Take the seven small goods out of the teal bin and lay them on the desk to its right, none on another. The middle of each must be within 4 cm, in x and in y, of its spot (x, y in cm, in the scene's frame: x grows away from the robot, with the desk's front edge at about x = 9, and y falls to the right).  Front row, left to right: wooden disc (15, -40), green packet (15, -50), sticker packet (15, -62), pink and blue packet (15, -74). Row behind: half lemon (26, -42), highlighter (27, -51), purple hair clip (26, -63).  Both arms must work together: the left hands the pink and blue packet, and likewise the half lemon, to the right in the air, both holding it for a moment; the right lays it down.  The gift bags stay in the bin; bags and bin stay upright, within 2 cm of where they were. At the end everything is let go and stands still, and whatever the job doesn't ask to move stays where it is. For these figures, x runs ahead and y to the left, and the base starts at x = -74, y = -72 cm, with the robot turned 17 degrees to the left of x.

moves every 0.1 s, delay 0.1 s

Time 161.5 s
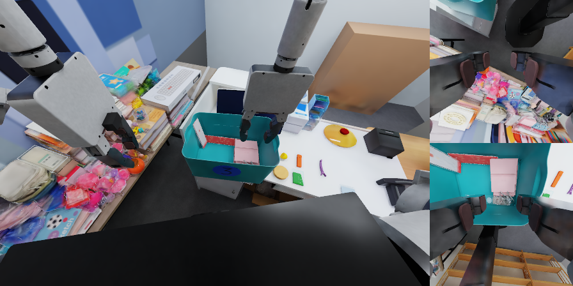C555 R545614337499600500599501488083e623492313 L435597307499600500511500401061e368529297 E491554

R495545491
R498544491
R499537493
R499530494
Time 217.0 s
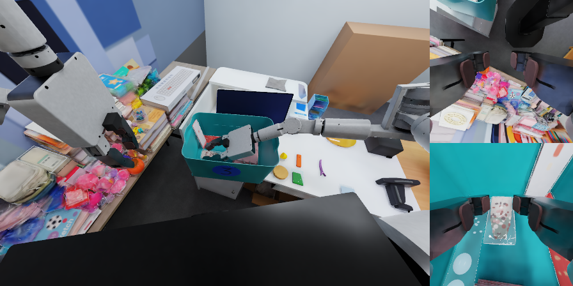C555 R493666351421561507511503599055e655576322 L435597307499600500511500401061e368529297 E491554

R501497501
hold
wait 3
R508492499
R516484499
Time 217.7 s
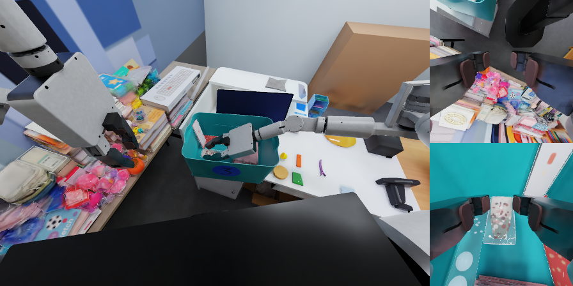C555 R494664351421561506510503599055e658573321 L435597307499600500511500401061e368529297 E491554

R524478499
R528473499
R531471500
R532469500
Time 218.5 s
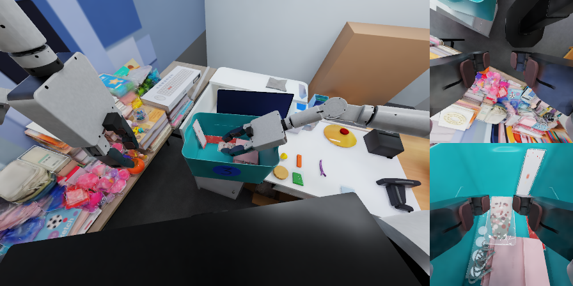C555 R518641349421561506511504599055e677560306 L435597307499600500511500401061e368529297 E491554

R533468500
R533468500
R533468500
R533467500
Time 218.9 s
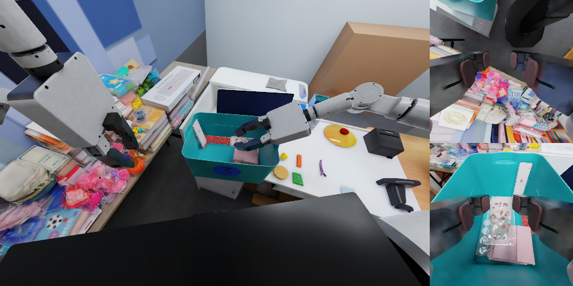C555 R532627348421561506511504599055e685553294 L435597307499600500511500401061e368529297 E491554

R534469499
R535470499
R537473499
R538474499
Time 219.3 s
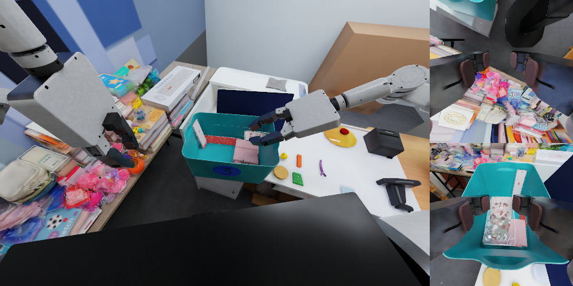C555 R547614345421561506510504599055e691549282 L435597307499600500511500401061e368529297 E491554

R540477498
R540480497
R542483496
R543486495
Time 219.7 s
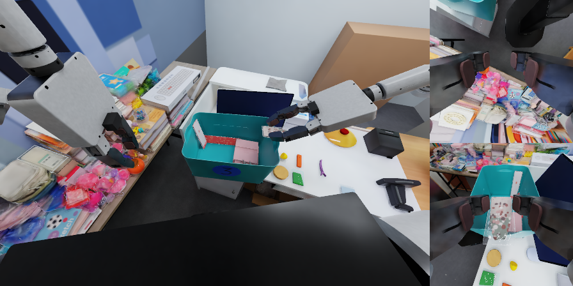C555 R566604343421561506510504599055e694548269 L435597307499600500511500401061e368529297 E491554

R544489496
R544492495
R544496494
R545499494
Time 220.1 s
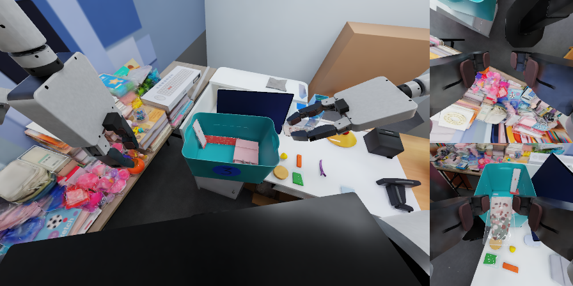C555 R585601340421561506510503599055e696547259 L435597307499600500511500401061e368529297 E491554

R544504493
R543508492
R541513490499503500500
R540518489499505500500
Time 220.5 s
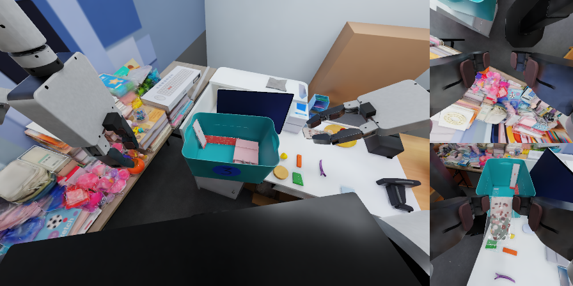C555 R602603338421561507511502599055e697547250 L435597307499600500511500401061e368529297 E492554

R537524488499508499500e498506464
R533528488499512498500e496507456
R528530488500512498500
R526534486499511498500
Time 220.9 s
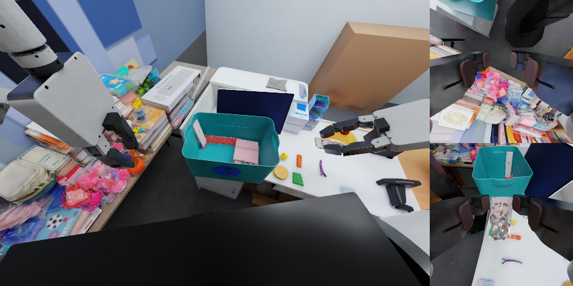C555 R617614333424562517524503597055e695548235 L435597307499600500511500401061e368529297 E492554

R523536485499511498500
R522537486499511498500
R521537486499511499500
R520537486499511499500
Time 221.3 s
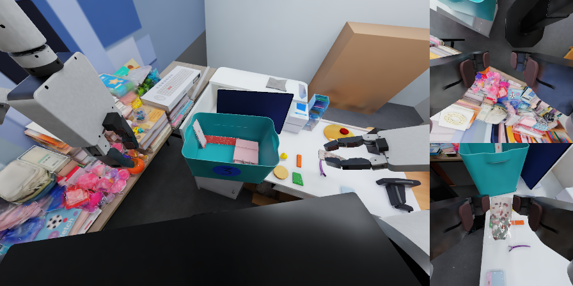C555 R628630328430565528540503592055e691549218 L435597307499600500511500401061e368529297 E492554

R520538486499511498500
R520538486499511498500
R518539487499512499500
R516540488499512499500
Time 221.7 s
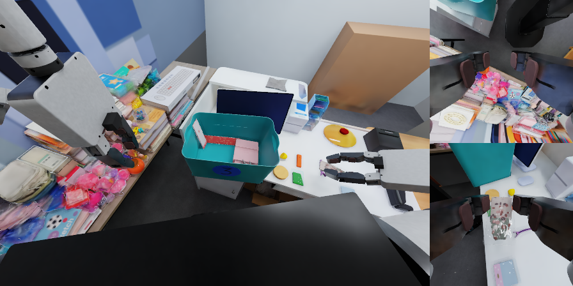C555 R637647322437567539555503583055e685551205 L435597307499600500511500401061e368529297 E492554

R511540491499506499500
R507541494
R503536497
R499530500
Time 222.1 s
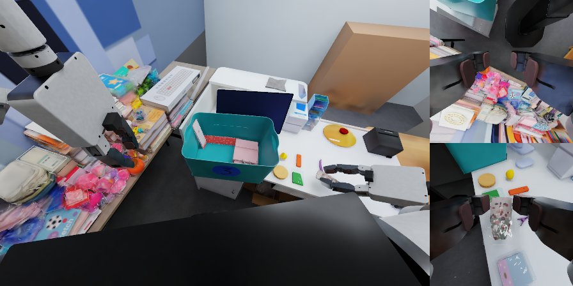C555 R641666318441569543561503579055e683557201 L435597307499600500511500401061e368529297 E492554

R499523501
R499518500
R500516500
R500515501
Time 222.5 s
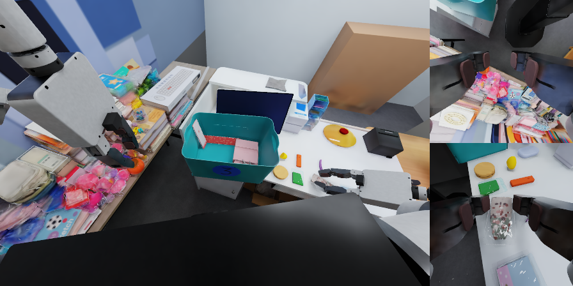C555 R641674318441568543561503579055e684562202 L435597307499600500511500401061e368529297 E492554

R500507501500500501511
R499500500500500500511
R500500500500500500511
R500499500500500500511
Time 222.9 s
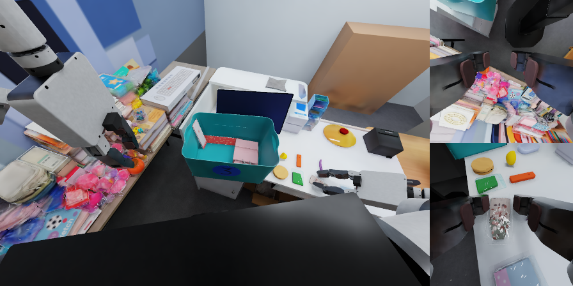C555 R641676319441568543561503579070e684564203 L435597307499600500511500401061e368529297 E492554

hold
hold
hold
hold
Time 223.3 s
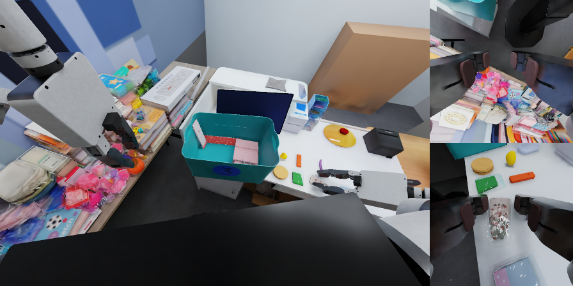C555 R642677319441568543561502579071e684563203 L435597307499600500511500401061e368529297 E492554

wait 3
R501490499
R503479498
R506467496
R508458494
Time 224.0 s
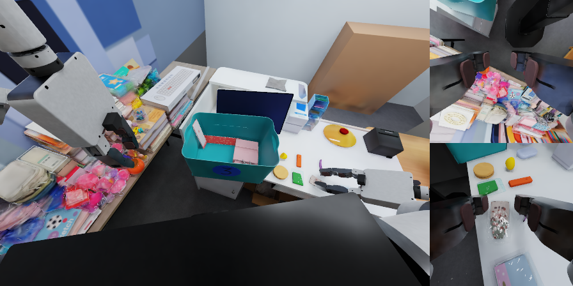C555 R642670319441568543561502579072e684560202 L435597307499600500511500401061e368529297 E492554

R511452492
R513447491
R515445490
R515445490
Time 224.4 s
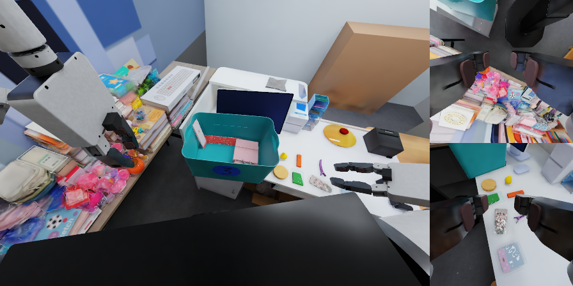C555 R646648315441568543561503579072e680550197 L435597307499600500511500401061e368529297 E492554

R514448491
R514451491
R512461494
R509471495
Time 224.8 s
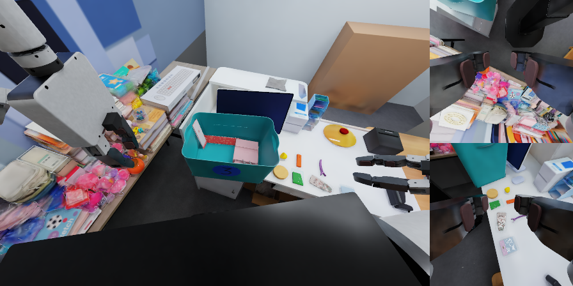C555 R651626311441568543561502579072e677542194 L435597307499600500511500401061e368529297 E492554

R505485498
R502497500
hold
hold
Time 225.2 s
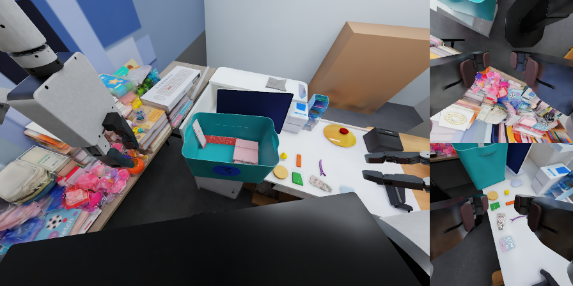C555 R652620310441568543561502580072e677539194 L435597307499600500511500401061e368529297 E491554

hold
hold
hold
hold
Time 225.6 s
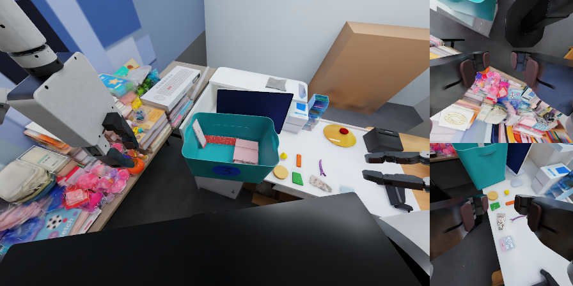C555 R652620310441568543561502580072e677539194 L435597307499600500511500401061e368529297 E491554

hold
hold
hold
hold
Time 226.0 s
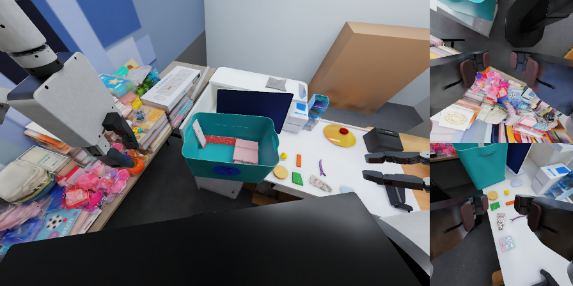C555 R652620310441568543561502580072e677539194 L435597307499600500511500401061e368529297 E491554

hold
hold
hold
hold
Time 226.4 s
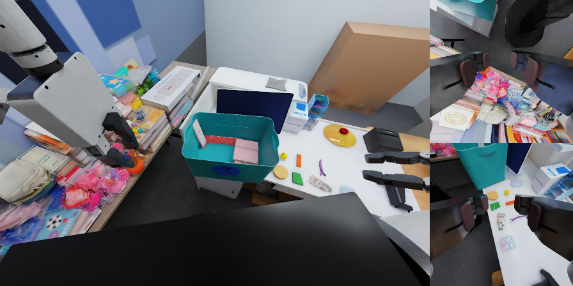C555 R652620310441568543561502580072e677539194 L435597307499600500511500401061e368529297 E491554

done
